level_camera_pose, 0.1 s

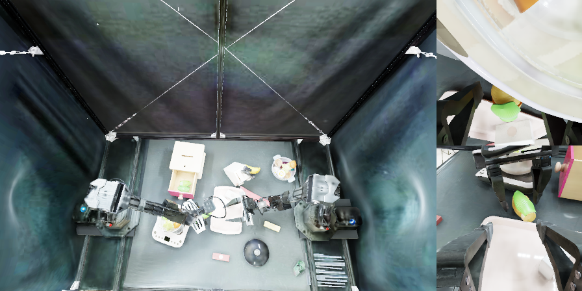R 54 1167 208, -95 25 -19, -19 0 98, 52. L -62 1224 207, 34 92 19, -46 -1 89, 61. Camera 1244, 1 90 43, 100 -1 0
R514792302405525481481500598052 L484806302534592519454499589061

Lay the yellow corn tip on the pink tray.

R514792302405525482481500598052 L484806302534592518454500589057
